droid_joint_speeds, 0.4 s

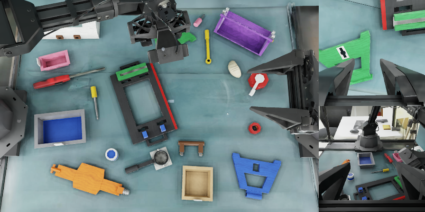R joints 0 -54 69 0 -15 -3, 8 -178 299, 2 100 0, 100 -2 2, 65. L joints 24 34 -20 1 75 100, 214 4 90, 2 2 -100, -24 97 1, 36. Camera -155 2 783, 26 0 -97, 1 -100 0

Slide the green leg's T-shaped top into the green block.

[0.00, 0.00, 0.00, 0.00, 0.00, 0.00, 0.00, 0.11, 0.12, -0.09, 0.01, -0.03, 0.14, 0.45]
